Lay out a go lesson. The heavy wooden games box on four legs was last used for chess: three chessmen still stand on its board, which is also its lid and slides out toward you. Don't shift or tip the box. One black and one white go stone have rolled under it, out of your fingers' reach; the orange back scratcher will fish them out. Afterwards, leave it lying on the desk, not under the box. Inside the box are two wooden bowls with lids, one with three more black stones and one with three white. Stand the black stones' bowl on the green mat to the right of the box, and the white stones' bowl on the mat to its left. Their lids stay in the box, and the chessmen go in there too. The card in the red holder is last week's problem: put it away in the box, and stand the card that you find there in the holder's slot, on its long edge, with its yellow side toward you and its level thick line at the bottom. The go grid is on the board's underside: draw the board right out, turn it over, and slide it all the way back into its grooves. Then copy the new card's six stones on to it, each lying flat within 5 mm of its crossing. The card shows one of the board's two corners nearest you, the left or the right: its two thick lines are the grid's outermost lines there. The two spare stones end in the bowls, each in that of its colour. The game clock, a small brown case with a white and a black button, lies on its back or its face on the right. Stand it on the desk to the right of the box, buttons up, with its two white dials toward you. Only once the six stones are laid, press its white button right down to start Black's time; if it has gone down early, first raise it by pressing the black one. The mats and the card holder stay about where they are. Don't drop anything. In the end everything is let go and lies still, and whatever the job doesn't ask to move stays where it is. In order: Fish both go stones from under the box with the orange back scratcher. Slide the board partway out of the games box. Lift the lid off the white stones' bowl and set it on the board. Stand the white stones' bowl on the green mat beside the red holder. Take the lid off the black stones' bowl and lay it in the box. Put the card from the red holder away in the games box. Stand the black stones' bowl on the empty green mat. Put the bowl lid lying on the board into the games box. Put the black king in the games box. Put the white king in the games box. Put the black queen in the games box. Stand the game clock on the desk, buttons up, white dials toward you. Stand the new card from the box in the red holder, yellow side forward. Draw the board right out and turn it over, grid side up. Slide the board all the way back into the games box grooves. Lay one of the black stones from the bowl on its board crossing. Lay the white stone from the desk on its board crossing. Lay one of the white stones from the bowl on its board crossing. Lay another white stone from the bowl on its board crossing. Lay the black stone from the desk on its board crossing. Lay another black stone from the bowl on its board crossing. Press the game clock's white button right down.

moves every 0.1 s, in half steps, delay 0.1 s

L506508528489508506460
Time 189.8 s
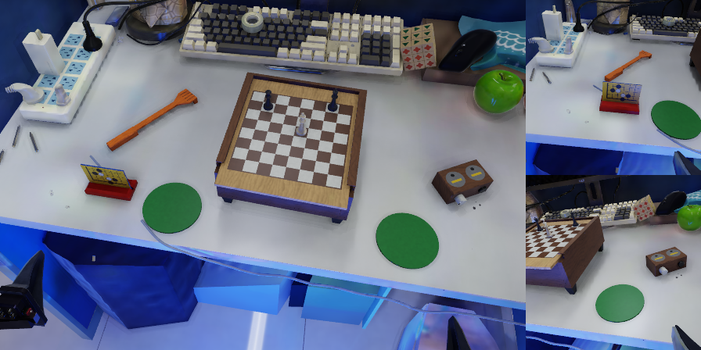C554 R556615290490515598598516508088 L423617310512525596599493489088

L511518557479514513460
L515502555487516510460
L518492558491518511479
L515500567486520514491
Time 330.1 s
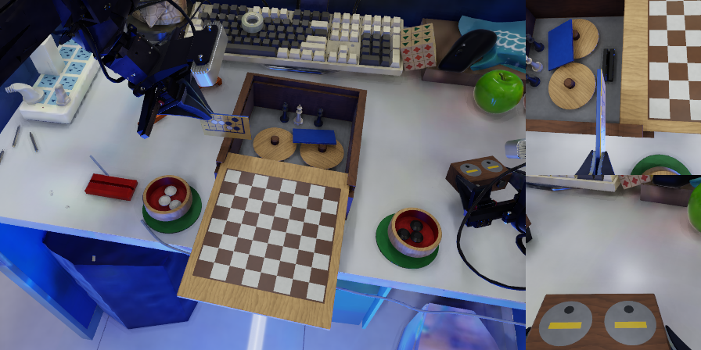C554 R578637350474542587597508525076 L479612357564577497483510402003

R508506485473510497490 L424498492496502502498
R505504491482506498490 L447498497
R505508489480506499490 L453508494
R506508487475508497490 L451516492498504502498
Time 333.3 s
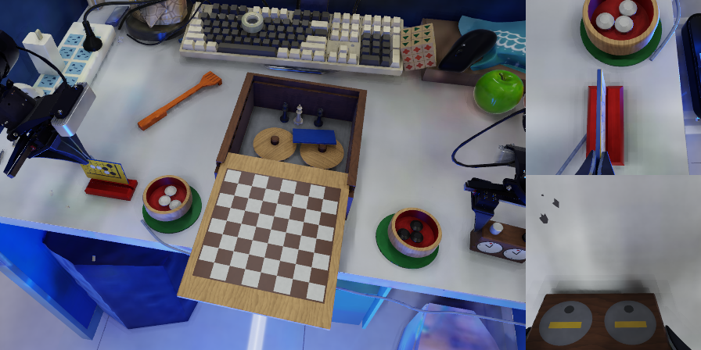C554 R584645328495599487596501473076 L430635355559580488481500402003

R502512488494500499490
R502508488494500499490
R500508488494500501490
R500508488494502501490
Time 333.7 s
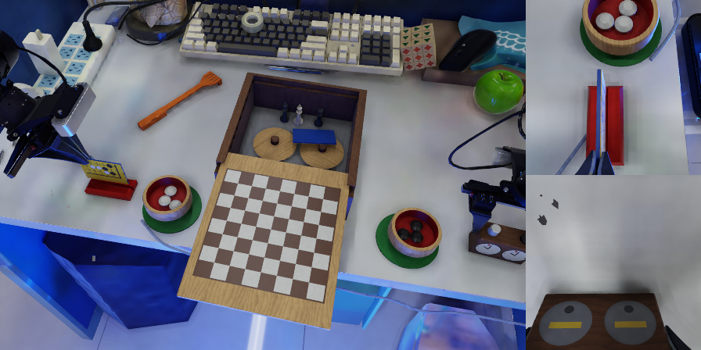C554 R584646328496599486596500473076 L430635355559580488481500402003

R500508488494502501514
R501508490494500501513
R501506490494500501511
R501500496
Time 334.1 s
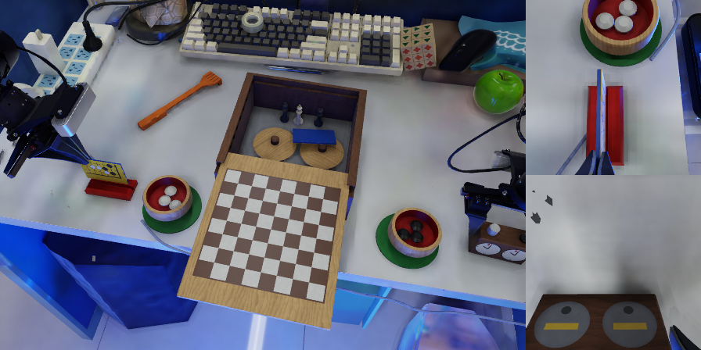C554 R584648327496599484596500473087 L430636355559580488481500402003

hold
hold
hold
R500486502
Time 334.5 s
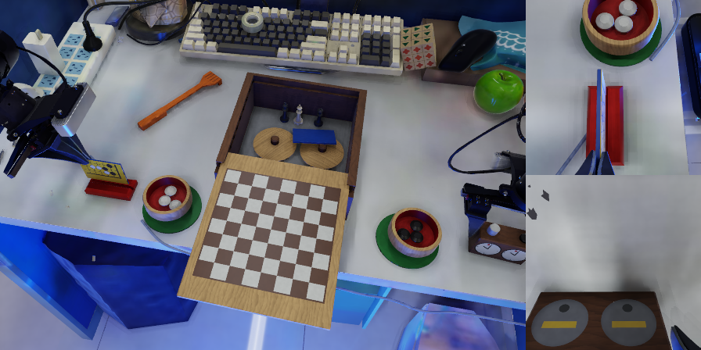C554 R584647327496599484596500473087 L430636355559580488481500402003

R500476502
R497452504504498499500
R491434505508494499500
R489434506508494499500
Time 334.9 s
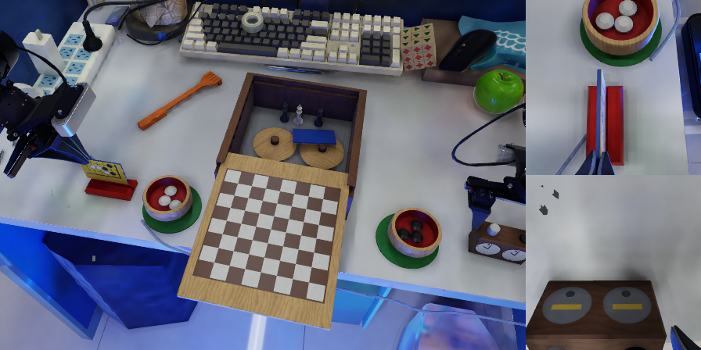C554 R584642327496599485596500473087 L430636355559580488481500402003

R479446511518486500500
R465460513528478500500
R458464521536474499500
R457464530542472501500
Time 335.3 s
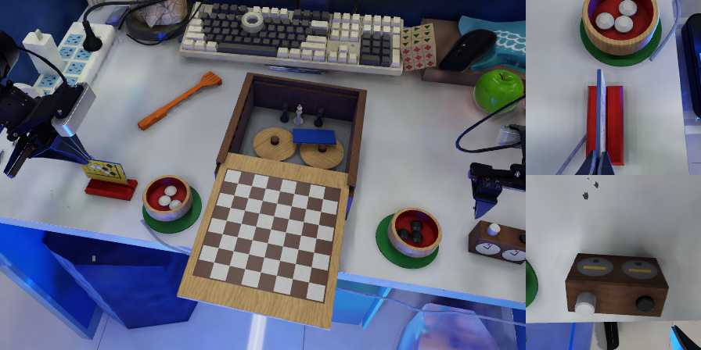C554 R579632328497600498599503484087 L430636355559580488481500402003

R457468530540472501500
R457468530540474499500
R457466530542474499500
R460466531542474499500
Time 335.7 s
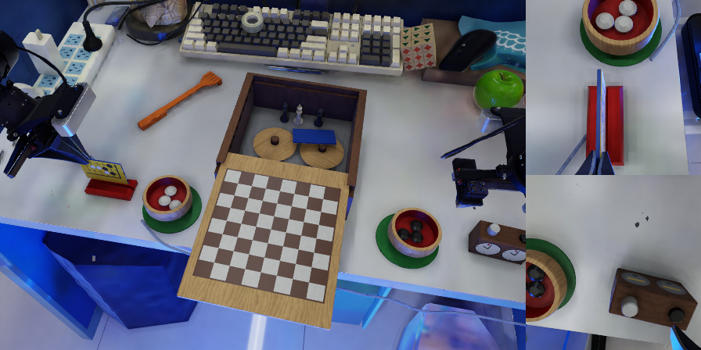C554 R572627331496598520600504500087 L430636355559580488481500402003

R473474526530482500500
R475478523526484501500
R472480520524482501500
R473476522526482501500
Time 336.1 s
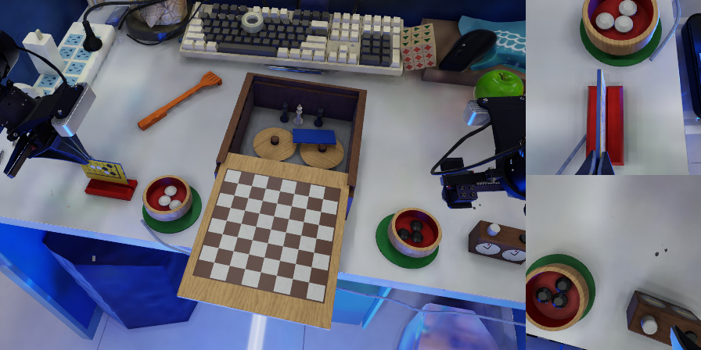C554 R567624334493594534599503511087 L430636355559580488481500402003

R478480519520488499500
R482486516518490500500
R484488514518490500500
R482486516518490500500
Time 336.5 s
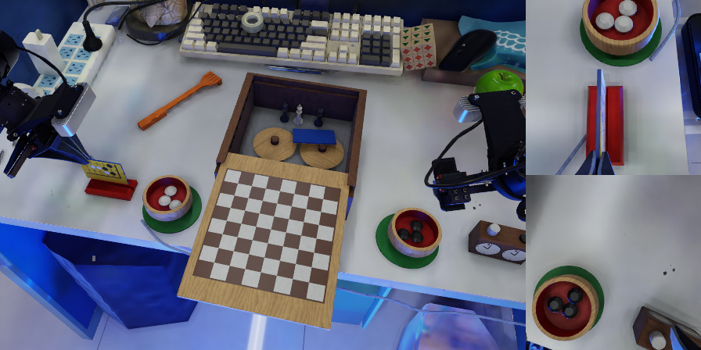C554 R564623335491590542598502518087 L430636355559580488481500402003

R480486517518490500500
R480486517518490500500
R482486514518490500500
R486486514514492500500
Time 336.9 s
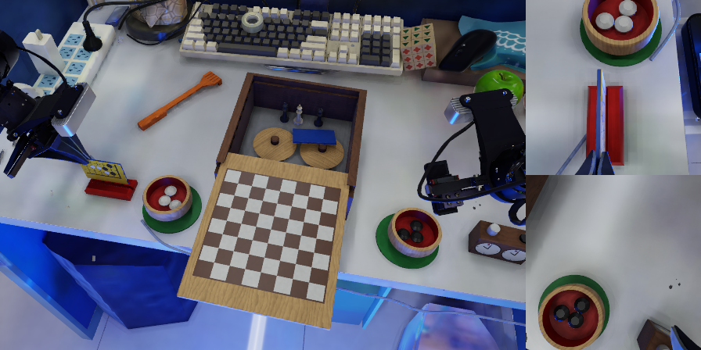C554 R561622336489587548597500523087 L430636355559580488481500402003

R491488511508494501500
R495490509506496501500
R495490509506498501500
R495490509506498501500
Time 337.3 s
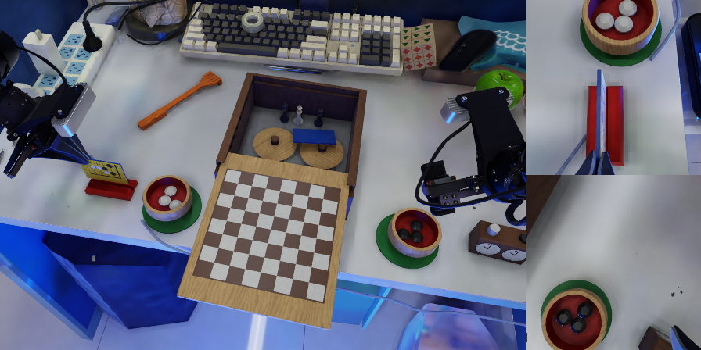C554 R560622337488586549597500525087 L430636355559580488481500402003

R495490509
R497492506
R499496504
hold
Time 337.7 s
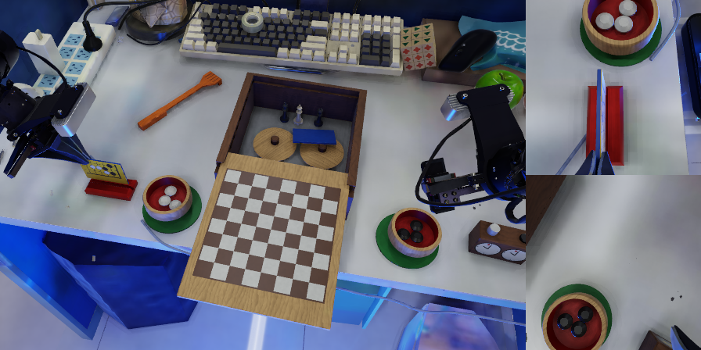C554 R560621338487585551597500525087 L430636355559580488481500402003

hold
hold
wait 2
L500506500
L498512500
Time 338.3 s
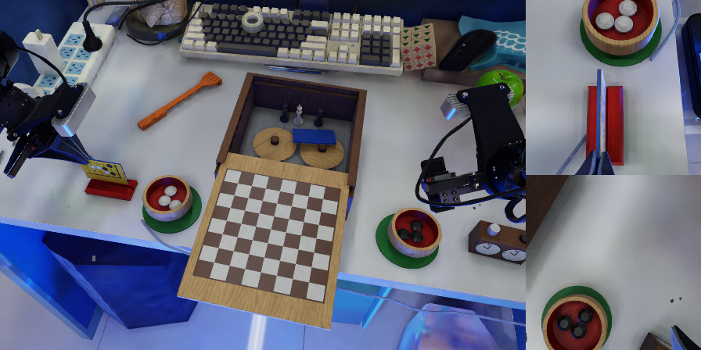C554 R560621338487585552597499525087 L430636355559580488481499402003

L498510500
L498510502
L499510504
L499510504
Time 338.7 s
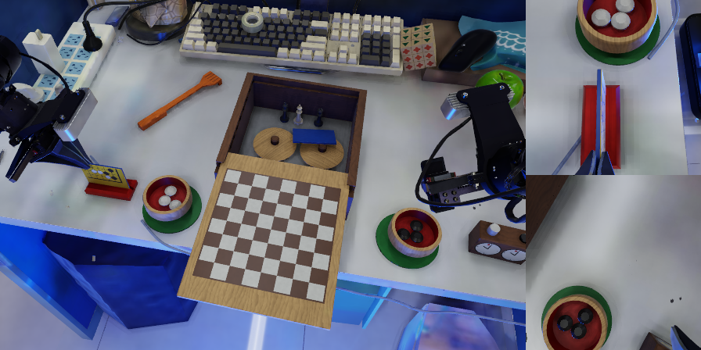C554 R560621338487585552597499525087 L430637354559580487481499402003

L499510504
L500500500500500500498
hold
hold
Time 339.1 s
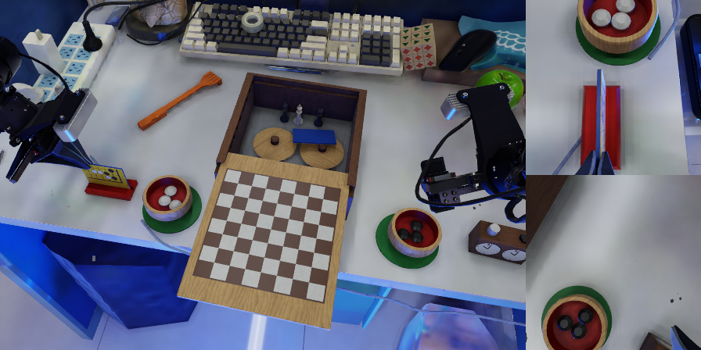C554 R560621338487585552597499525087 L431638354559580488481499402003

hold
R487494492504506514460 L498492502
R476490485508510527460 L499484504502502502498
R468486484509514537460 L498488502
R464484485509514541477
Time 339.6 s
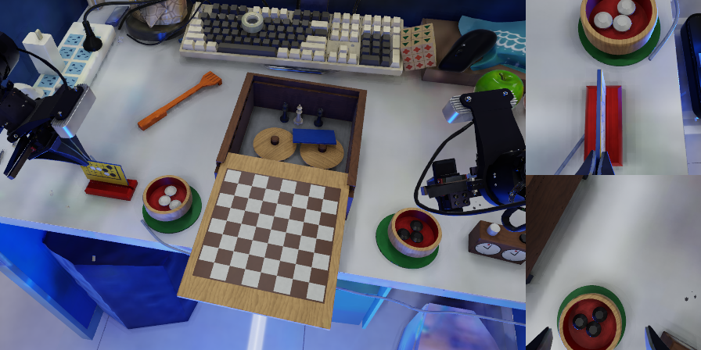C554 R557620335480582554597508523049 L430636355559580488481499402003

R464486485507514541489
R464486485506512544500
R463488483504510544500
R463490481504510544500
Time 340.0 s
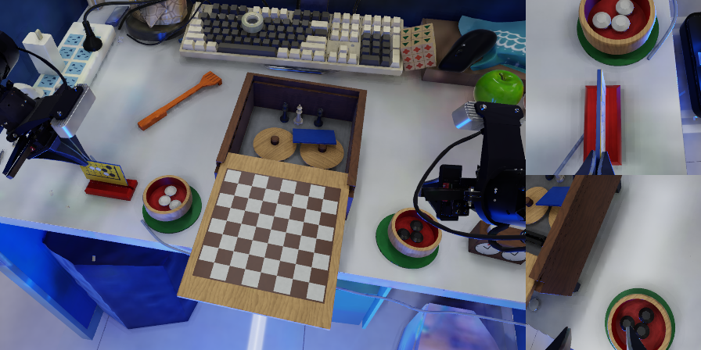C554 R550618331465572560593532517032 L430636355558580488480499402003

R461490481502508544500
R459490483502506544500
R459490483500504544500
R459492481500502544500
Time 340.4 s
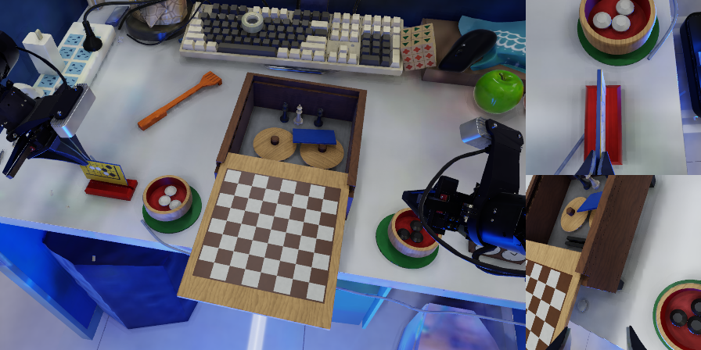C554 R543617327450560562582555513032 L430636355558580488480499402003

R459492479500500544500
R459492479498500545500
R461492481498498545500
R461496483496498545500
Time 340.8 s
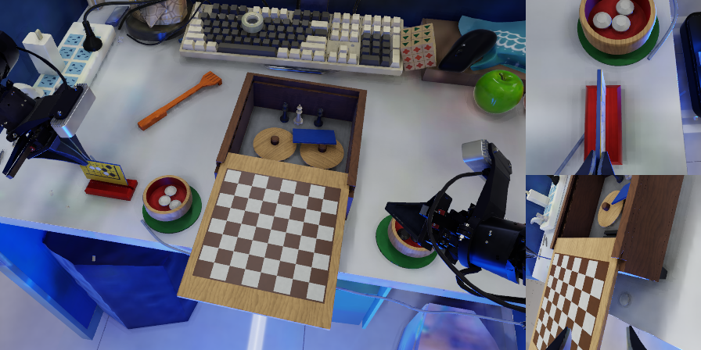C554 R535617322434544562562578511032 L430636355558580488480499402003

R464500485495496543500
R468506484493494543500
R472512485493492541500
R474516487491490541500
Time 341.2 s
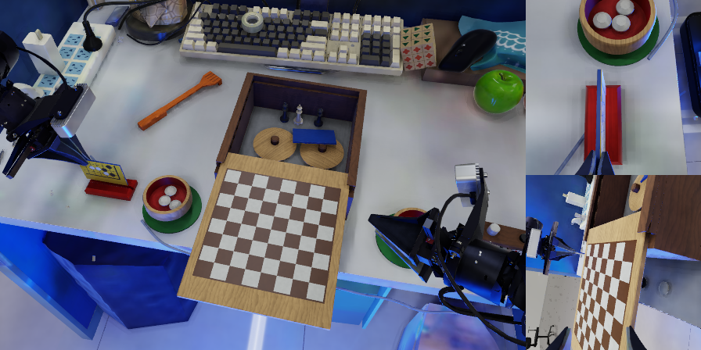C554 R530619319424529559542590509032 L430636355558580488480499402003

R483526494489486538500
R492534497488482536500
R496540497488478534500
R498542496488478534500
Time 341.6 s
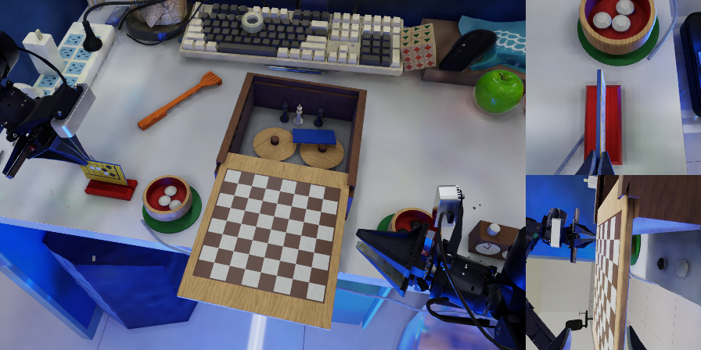C554 R526626317414515549519598504032 L430636355558580488480499402003

R500520498495486521500
R502502498499494510500
R502494502
hold
